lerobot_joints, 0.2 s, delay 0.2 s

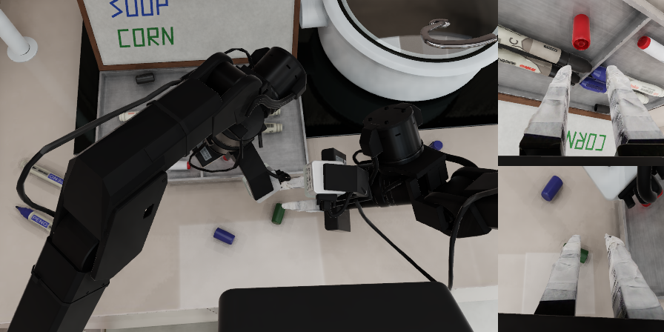R joints 34 107 -46 -19 36 -45, 273 -25 84, 9 83 -55, 99 -2 12, 24. L joints -43 136 -127 70 20 107, 369 74 68, 26 16 -95, -52 85 0, 30. Camera 99 39 684, 35 -1 -94, -3 -100 0
{"right_j1.pos": 34.5, "right_j2.pos": 107.0, "right_j3.pos": -46.4, "right_j4.pos": -18.7, "right_j5.pos": 36.1, "right_j6.pos": -44.9, "right_grip.pos": 23, "left_j1.pos": -42.7, "left_j2.pos": 136.4, "left_j3.pos": -126.9, "left_j4.pos": 69.6, "left_j5.pos": 20.2, "left_j6.pos": 107.4, "left_grip.pos": 30}

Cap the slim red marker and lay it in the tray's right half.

{"right_j1.pos": 34.5, "right_j2.pos": 107.0, "right_j3.pos": -46.4, "right_j4.pos": -18.7, "right_j5.pos": 36.1, "right_j6.pos": -44.9, "right_grip.pos": 23, "left_j1.pos": -43.3, "left_j2.pos": 138.0, "left_j3.pos": -129.9, "left_j4.pos": 71.0, "left_j5.pos": 20.6, "left_j6.pos": 107.3, "left_grip.pos": 31}
